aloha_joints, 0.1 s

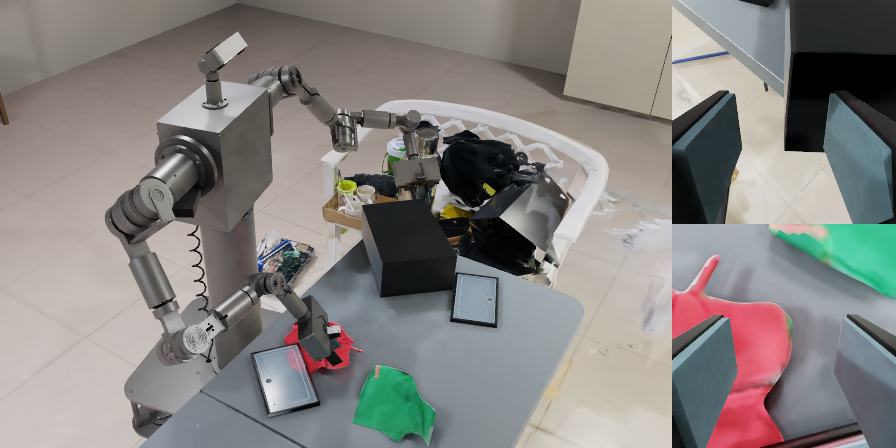R joints 131 -68 9 101 19 -70 -123, 410 -214 82, 46 21 -86, 41 -91 -1, 46. L joints -112 -55 82 -50 -82 81 95, 447 548 103, 43 -67 -60, -85 -53 0, 39. Camera 878 -1468 1406, -29 77 -56, 94 35 0
[-1.955, -0.965, 1.424, -0.868, -1.427, 1.421, 1.654, 0.48, 2.284, -1.190, 0.163, 1.771, 0.329, -1.229, -2.139, 0.57]

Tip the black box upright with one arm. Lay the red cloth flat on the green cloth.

[-1.973, -1.019, 1.449, -0.822, -1.408, 1.373, 1.681, 0.37, 2.254, -1.198, 0.133, 1.661, 0.310, -1.122, -2.160, 0.56]
